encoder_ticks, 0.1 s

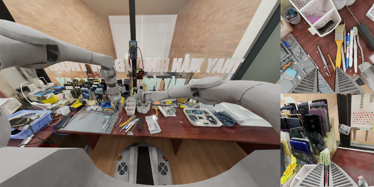R joints -4 -19 -115 -74 112 9 -25, 521 92 151, 79 40 -47, 37 -91 -16, 7. L joints -28 37 125 -84 -107 68 -3, 284 211 152, 6 -4 -100, -64 -77 0, 37. Base. Camera -235 25 618, 86 0 -50, 1 -100 0
2007,1833,739,1205,3320,2152,1761,7,1728,2474,3468,1089,832,2824,2009,37,0,0,2048

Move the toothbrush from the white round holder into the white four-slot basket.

2002,1834,738,1207,3318,2155,1762,1,1728,2474,3468,1089,832,2824,2009,37,0,0,2048
